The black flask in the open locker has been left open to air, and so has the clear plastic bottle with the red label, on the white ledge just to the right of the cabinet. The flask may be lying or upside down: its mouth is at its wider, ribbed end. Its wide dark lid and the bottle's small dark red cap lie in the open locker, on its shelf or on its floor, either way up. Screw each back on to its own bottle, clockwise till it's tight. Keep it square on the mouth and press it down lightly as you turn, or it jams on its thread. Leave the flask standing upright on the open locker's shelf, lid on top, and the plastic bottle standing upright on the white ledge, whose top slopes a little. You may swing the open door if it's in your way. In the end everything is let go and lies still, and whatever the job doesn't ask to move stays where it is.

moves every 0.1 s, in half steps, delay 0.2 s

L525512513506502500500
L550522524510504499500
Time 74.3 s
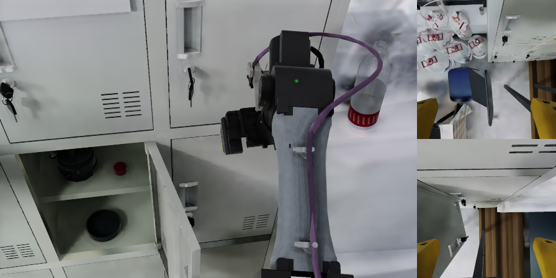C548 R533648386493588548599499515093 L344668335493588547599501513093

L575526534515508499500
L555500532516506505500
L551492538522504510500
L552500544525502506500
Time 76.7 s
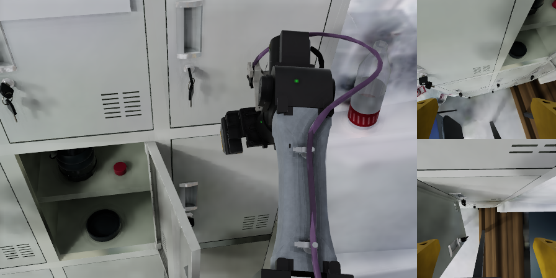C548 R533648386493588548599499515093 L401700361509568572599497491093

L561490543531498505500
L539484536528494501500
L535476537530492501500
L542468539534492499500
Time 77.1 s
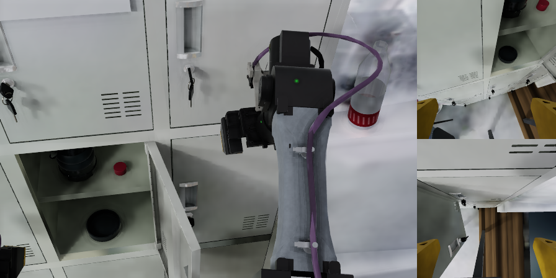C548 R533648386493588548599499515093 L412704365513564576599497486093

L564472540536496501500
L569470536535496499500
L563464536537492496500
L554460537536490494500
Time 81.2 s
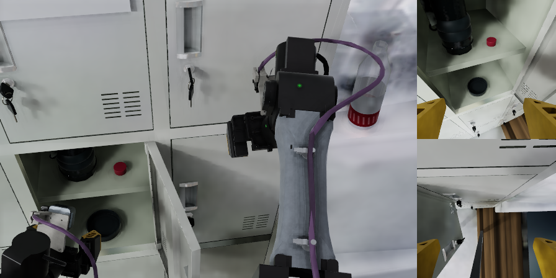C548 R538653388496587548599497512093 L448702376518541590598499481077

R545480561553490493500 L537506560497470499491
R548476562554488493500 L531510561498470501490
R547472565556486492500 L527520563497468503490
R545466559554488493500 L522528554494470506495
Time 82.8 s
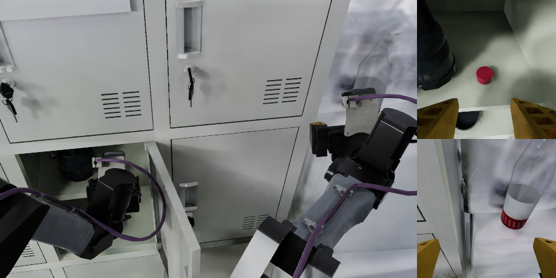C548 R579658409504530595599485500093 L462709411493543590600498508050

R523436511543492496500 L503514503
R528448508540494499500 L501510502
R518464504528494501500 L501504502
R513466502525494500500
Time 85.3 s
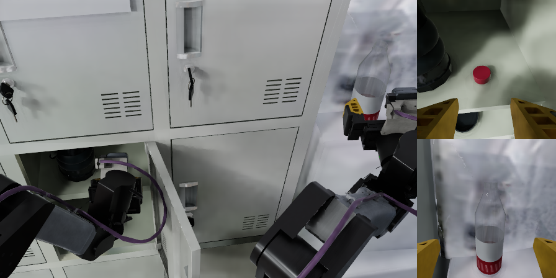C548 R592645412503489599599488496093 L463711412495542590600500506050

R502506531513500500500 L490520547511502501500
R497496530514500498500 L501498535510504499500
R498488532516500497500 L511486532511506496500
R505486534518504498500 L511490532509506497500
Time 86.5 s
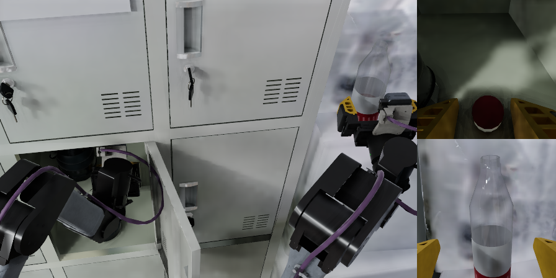C548 R594655424500478597600491498093 L460719429492537592600499509050

R512464549506508500500 L506502498
R513472551504508501500 L506502498
R513484538501508504500 L504502499
R514490535499508504500 L504502499
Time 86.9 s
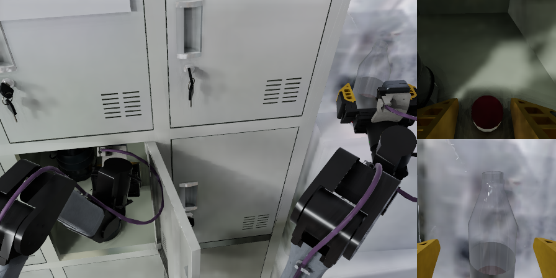C548 R593650429499473596599489498093 L460719429493537592600499508050

R515494533497508505500
R514492535497508503500
R511492534497508503500
R511492534497508503500
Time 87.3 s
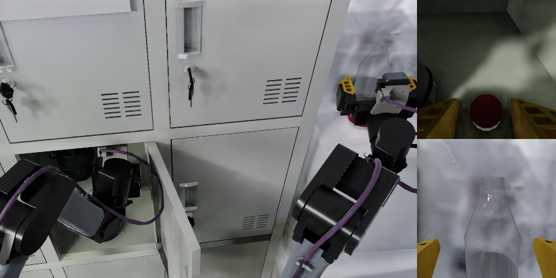C548 R594649432499472596599489498093 L460720429493538592600500507050

R513494534497508503500
R513494534497508503500
R513496527497508503500
R511498522497508503500
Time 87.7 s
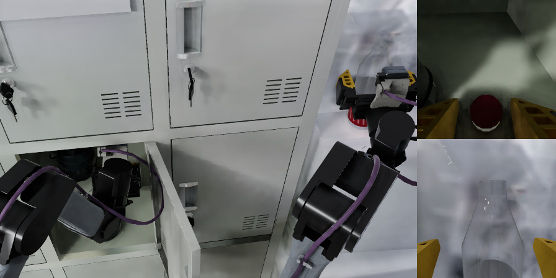C548 R594648435499472596599490498093 L460719429493538592600500507050

R510498518498508501500
R510496518498508501500
R510496518498508501500
R509496516498508501500
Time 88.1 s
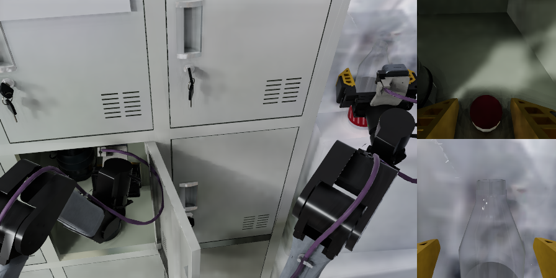C548 R594648436499472596599490498093 L460719429493537593600500507050

R508496512498506501500
R507500508
R506502504
hold
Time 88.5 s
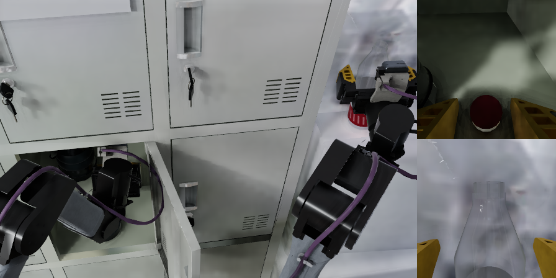C548 R595647438501472596599490496093 L460719429493537593600500507050

hold
hold
hold
hold
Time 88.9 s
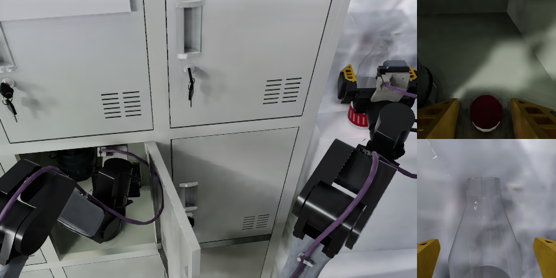C548 R596647439503473596599491494093 L460719429493537593600500507050

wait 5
R497498499502500499460 L500500500500500500460
R497498499502500499460 L500500500500500500460
R497498499502500499460 L500500500500500500471
R499498498502500499460 L500500500500500500471
R499498498502500499460 L500500500500500500471
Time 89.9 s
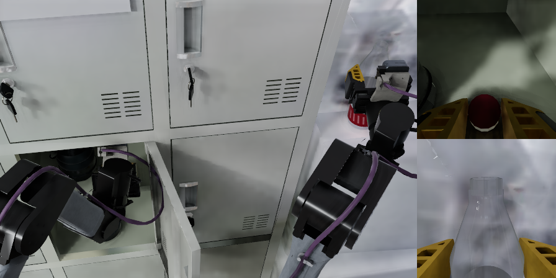C548 R595647439503473596599491495062 L460719429494537593600500507030

R499498498502500499460
R499490498 L499498498
R499482498 L499494496
R499478498 L499492496
R499472498 L499490496
R499470498 L498490494
R499470498 L498484494
R497470497 L499480492
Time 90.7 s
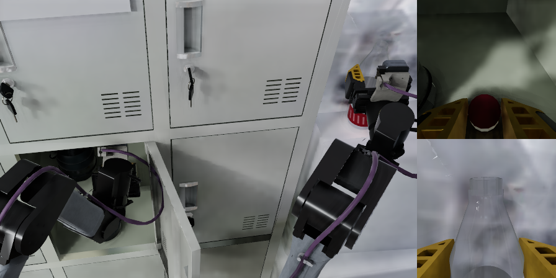C548 R595647439503473596599491495061 L460719429494537593600500507030

R497470497 L497478492
R497470497 L497480492
R497470497 L496480493
R499470496 L495480491
R496472495 L496480493
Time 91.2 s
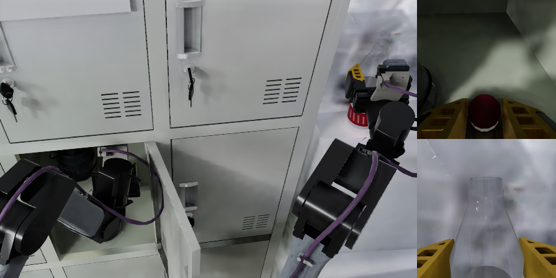C548 R595647439503474597599491495061 L460719429494537593600500507030

R496472493 L497478492
R496474493 L498476494
R496474493 L499478496
R496476493 L499488498
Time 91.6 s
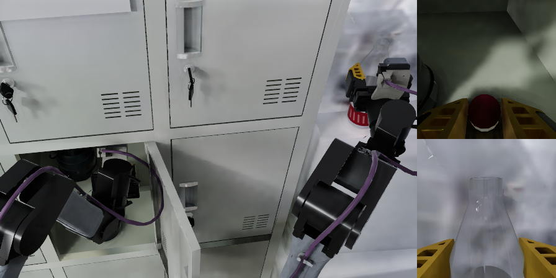C548 R596647439503475597600492495061 L460719428494538592600500507030

R498484494
R499494498 L499508496
L499506498
L500504500
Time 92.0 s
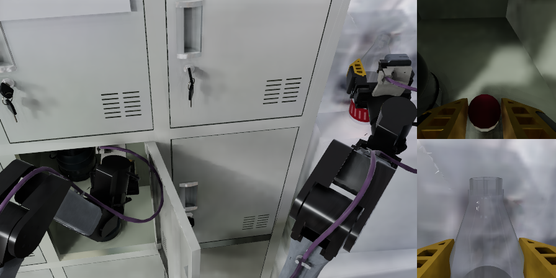C548 R595644438502473596599490495061 L460716428494537593600499507030

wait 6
R502494480496500501490 L501494485497500499490
R500484462492502501490 L505488469
R498476444490500501490 L504482454
R496476432485500501490 L505470450
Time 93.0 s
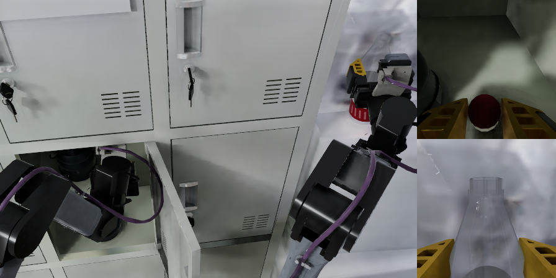C548 R595643438503473596599490495061 L460717427494538592600500507030

R497494421480498502490 L503462446503496497490
R494518418474496504490 L500460441503494497490
R490536419470492506490 L499462439503494497490
R473544425470486499490 L498458435503496495490
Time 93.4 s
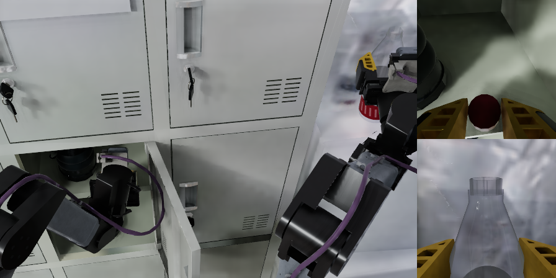C548 R595632427505473596599488491061 L462714418496540592600501504030

R455550428471480495490 L499454433502496493490
R450554445473480494490 L498460442502496493490
R436556454476474491490 L501450453505500490490
R425560459479470488490 L503444457506504485490
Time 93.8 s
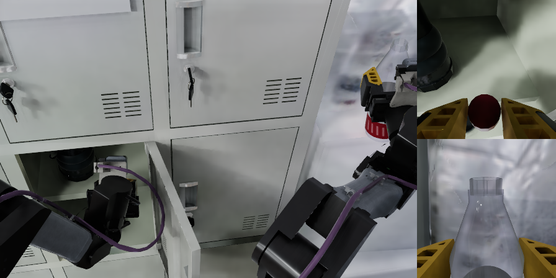C548 R592630414503480598599485494061 L464707408498539592600500502030

R422564462481468487490 L501442460506506485490
R418562462482466485490 L511430463508512480490
R418558462484466484490 L520426466508516479490
R413558461486466484490 L526428464507522477490
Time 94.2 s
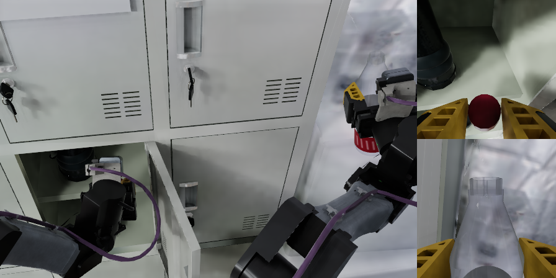C548 R581632408490485598597477506061 L464697401502534594600495500030

R411560460486466484490 L532428462507524477490
R408562463487464485490 L536432461507524477490
R408562463485464486490 L537436460507524477490
R404564464485462486490 L537436460507524477490
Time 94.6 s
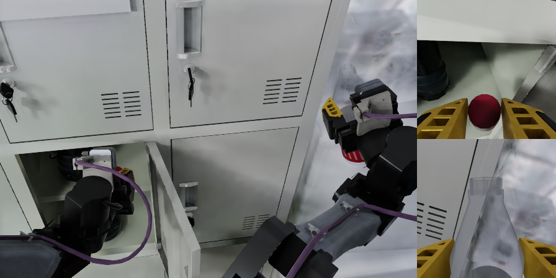C548 R570634402476489597592466519061 L467682396512526596598484492030

R402566465485462488490 L537436458507522477490
R404568464484462489490 L537434458507522477490
R404570464484462490490 L539434458507522477490
R406570464482462491490 L539434458507522477490
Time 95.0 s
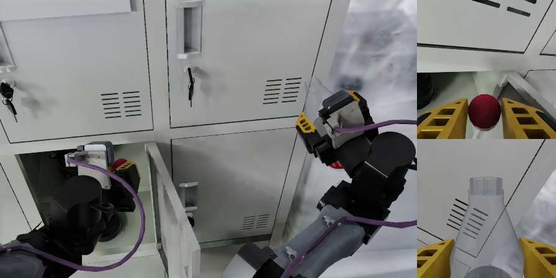C548 R556636397461494592584455532061 L472670391523517596595474481030

R405572462482462491490 L541430459509520476490
R407574461482462491490 L544424460511520475490
R406574459482462491490 L544418460513520475490
R406572459482464491490 L542408463514518472490
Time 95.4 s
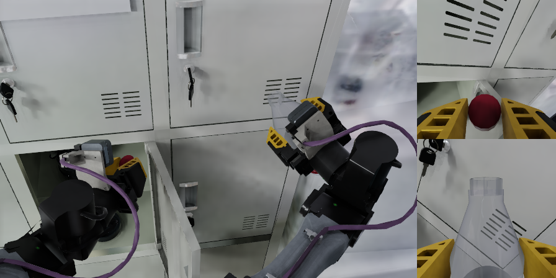C548 R542639392447499585572447545061 L477660384533509594590466472030

R406570457482464491490 L542396461518516471490
R408564457482464491490 L542386461519516468490
R412560457484466490490 L540384462521514468490
R417554460484468489490 L532394470521510468490
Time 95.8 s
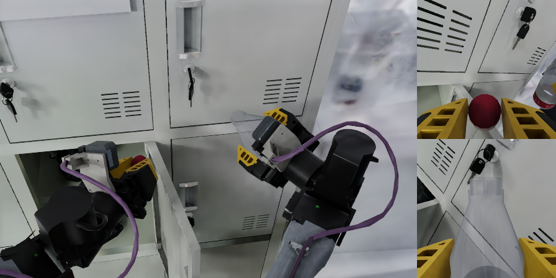C548 R527644387434507575558442557061 L483651377542501591584461462030

R425546464485472488490 L527404479520506470490
R436540466488478489490 L518416485517502473490
R448536471489482491490 L514424491515502476490
R468530479490488495490 L509438497512500479490
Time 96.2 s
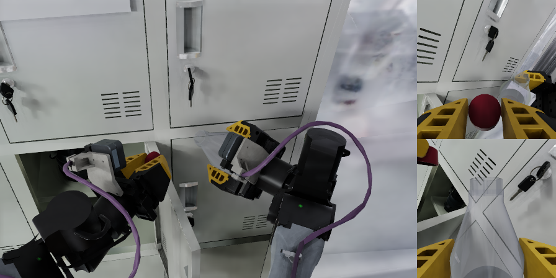C548 R513649381423514562543440567061 L490642372548491587577457453030

R484528489489492497490 L515456508509500482490
R494524494487496500490 L523470511508500485490
R496520493488496502490 L526476515506500487490
R496518493491496503490 L523478511506500487490
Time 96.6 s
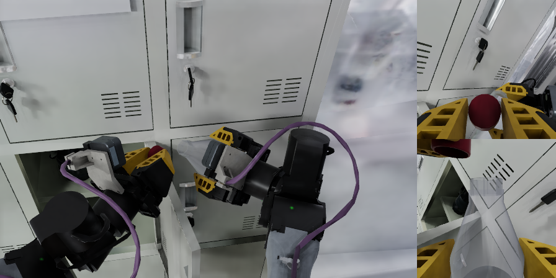C548 R508651379421518559537438569061 L491637371548486587574454451030

R496516493491494503490 L518472511506500487490
R496516493491494503490 L514468510506500487490
R496514493491494503490 L515470512506500487490
R496510495493494504490 L517474513506500487490
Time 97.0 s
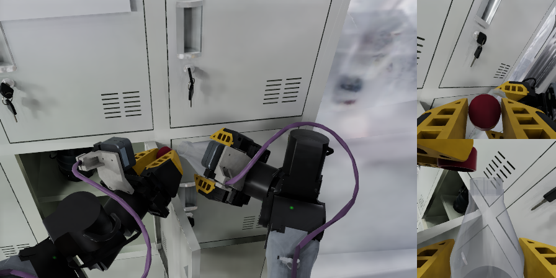C548 R508652379421519559537439570061 L494639372548486586574454451030

R496504495495496504490 L517476513504500488490
R494500496 L512476511505500490490
R494498496 L509474508505500490490
L508474506505500490490
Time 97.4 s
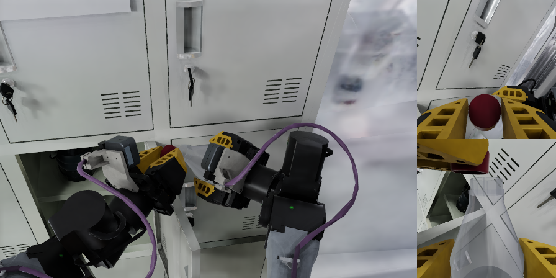C548 R508653378421521558537440571061 L496640373548485586574454451030

L508476506505500490490
L508478506503500491490
L506480504504500492490
L503484503503500495490
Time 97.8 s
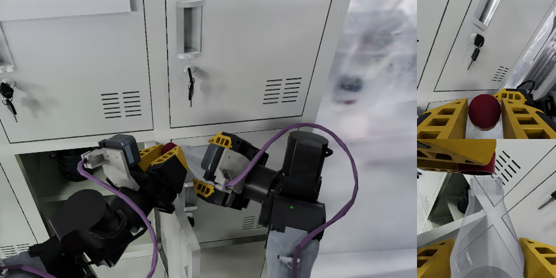C548 R508653378420520557536441572061 L496638373548483586573453450030

L501490502
hold
hold
hold
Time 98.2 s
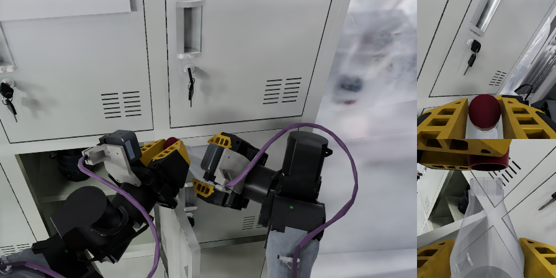C548 R507653378420520556536441572061 L497636374547481586572452450030

hold
L500504500497502499490
L500506500495502497490
L502508499
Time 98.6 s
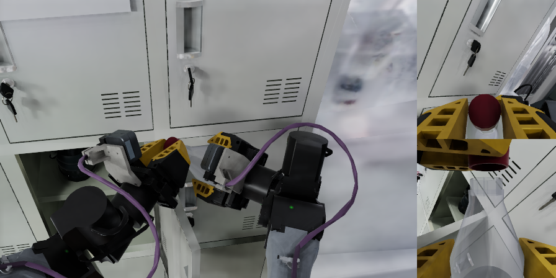C548 R507653378420520556536441572061 L497636374547480586572452450030

L504512501
L507514502
L509516503
L509514503
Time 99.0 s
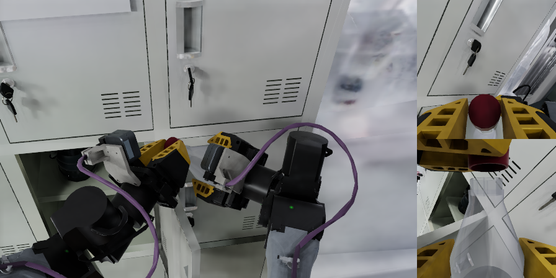C548 R507653378420520556536441572061 L497636374547481586571450450030

L509510501
L511512501
L511514501
L509514501
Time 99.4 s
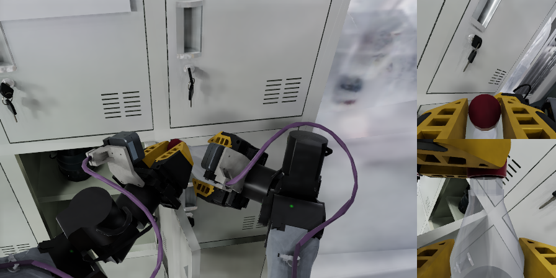C548 R508653378420520556537442573061 L498638375547481586570449450030

L505510503
L503506501
L503506501
L503506501
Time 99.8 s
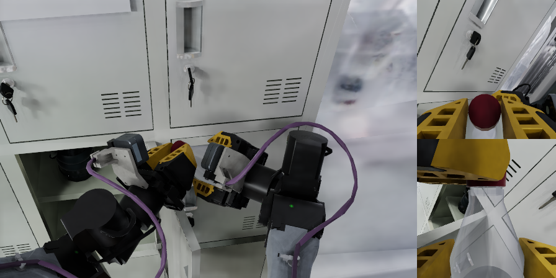C548 R507653378420520556536442573061 L499639375548481586570449450030

L503506501
L503506501
L502506499
L502506499
L502506499
L502506499
L502504499
L502504499
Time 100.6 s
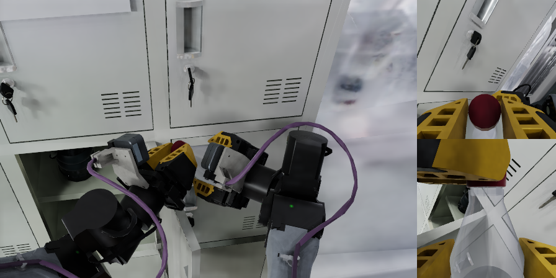C548 R508653378420520557537442573061 L499639375547481586570449450030

L502504499
L502504499
L502504499
L502504499
hold
L502504499
L500504500500500500531
L500504500500500500531
L500504500500500500526
hold
L497496499
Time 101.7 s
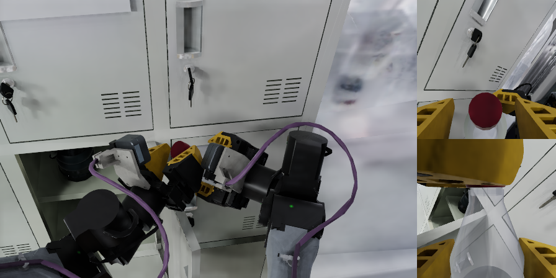C548 R508653378420520557537442573061 L500640375547482586571449451059

L497496499
L484486490497504503500
L471476482491506505500
L463470477483510506500
L464464474480514502500
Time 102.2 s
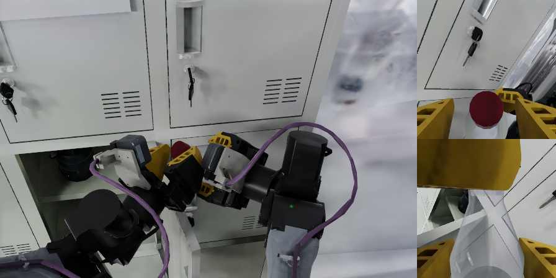C548 R508653378420520557537442573061 L500641375548484586571450451059

L478478484468518498500
L492492494458520495500
L499504496451522491500
L498508494448522490500
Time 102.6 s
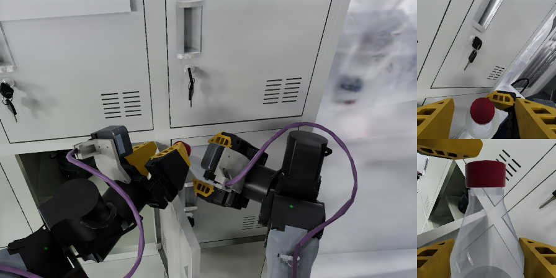C548 R508653378420520557537442573061 L495634372552491585569445452059

L497506491445520487500
L496500489444516485500
L494496487446514482500
L494500487446512482500
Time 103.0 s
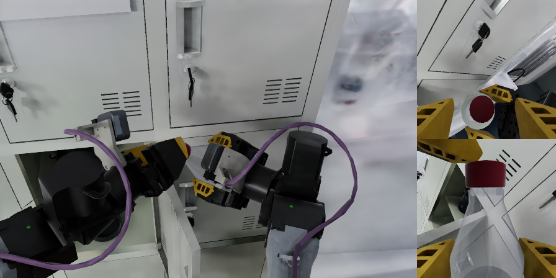C548 R508653378420520557537442573061 L495635373558508581563432462059

L492506490444510483500
L496510489442508483500
L499514490441506486500
L499518492439504487500
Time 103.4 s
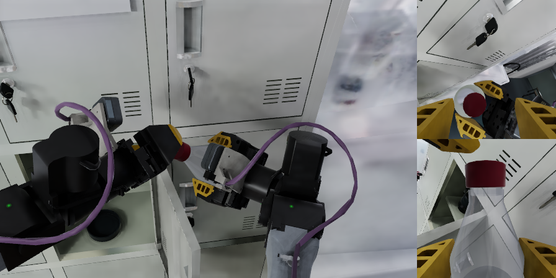C548 R508653378420520556537442573061 L494633372562521575555419478059

L497518492439502487500
L497516491439500487500
L496516489439498487500
L496514487441496486500
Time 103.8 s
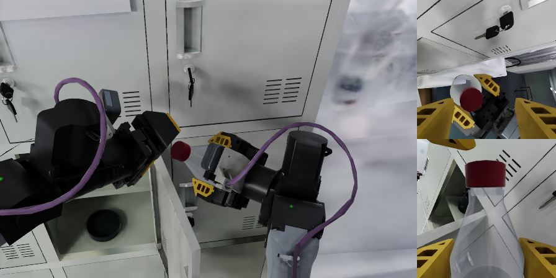C548 R508653378420520556537442573061 L494633372565535568548413500059

L494514487441494486500
L494514487439492488500
L494512489439492488500
L494512487439490488500
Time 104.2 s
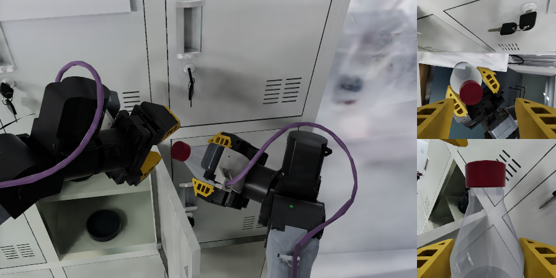C548 R508653378420520556537442573061 L495633372566547559542412524059

L491516486439488488500
L491516484439488488500
L492516484439486488500
L492514484439486488500
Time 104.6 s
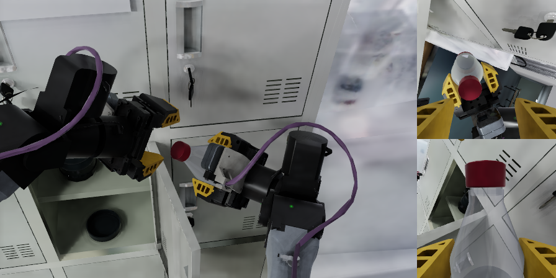C548 R508653378420520556537442573061 L495633372566557549535419547059

L492514484440484490500
L492514484438484491500
L490514482438482491500
L489516480436482492500
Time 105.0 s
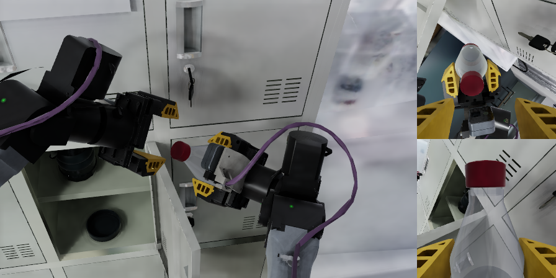C548 R508653378420520556537442573061 L495633372566564539526432568059

L489516478450488495500
L491514480465492497500
L491514480477496499500
L491510484483498499500
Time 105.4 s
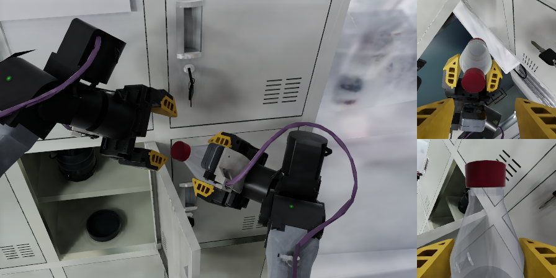C548 R508653378420520556537442573061 L495633372565569530518447583059

L492506488487500500500
L492506490489500499500
L494504494491500499500
L497504497
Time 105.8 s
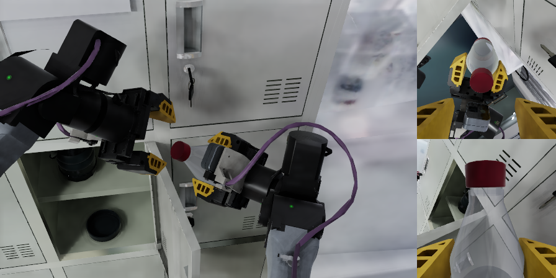C548 R508653378420520556537442573061 L495634371565571527517452586059

hold
hold
hold
hold
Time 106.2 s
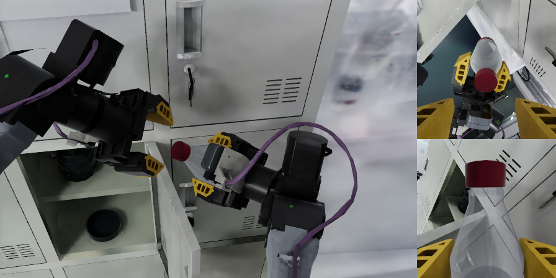C548 R508653378420520556537442573061 L494635370566572524517455588059

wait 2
L509512508
L515522514
L518528517
L523534520
L525532517
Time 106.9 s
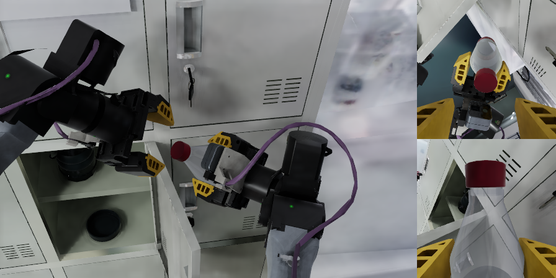C548 R508653378420520556537442573061 L494635370566571524517455588059

L525528517
L522526516
L523526513
L525528511
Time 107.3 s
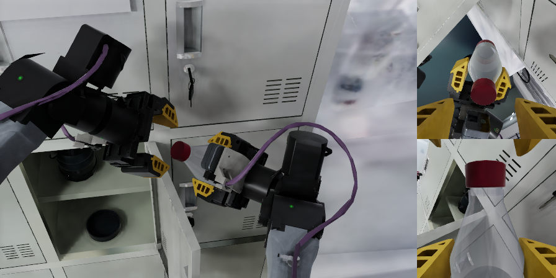C548 R508653378420520556537442573061 L496638372566572524516456588059

L525528511
L522524510
L516520510
L513518508
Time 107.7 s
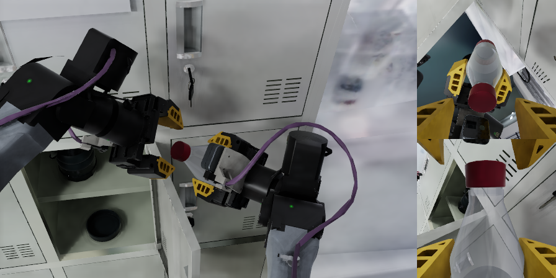C548 R508653378420520556537442573061 L498640373566571524516456588059

L511518507
L509518508
L508518506
L506514504
